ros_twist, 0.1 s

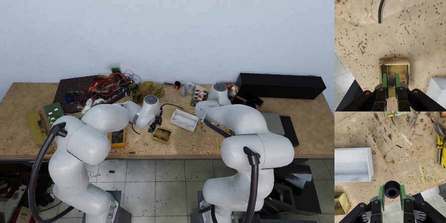R 482 -312 162, 1 -1 -100, -40 -92 1, 30. L 449 43 109, 3 1 -100, 95 -32 2, 15. Camera -153 -31 1262, 54 -1 -84, 0 -100 1

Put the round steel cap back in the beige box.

right_twist: {linear: {x: 0.062, y: 0.108, z: 0.008}, angular: {x: 0.00, y: 0.00, z: 0.00}}
right_gripper: {position: 0.000}
left_twist: {linear: {x: -0.013, y: -0.116, z: -0.050}, angular: {x: -0.02, y: -0.01, z: -0.07}}
left_gripper: {position: 0.000}
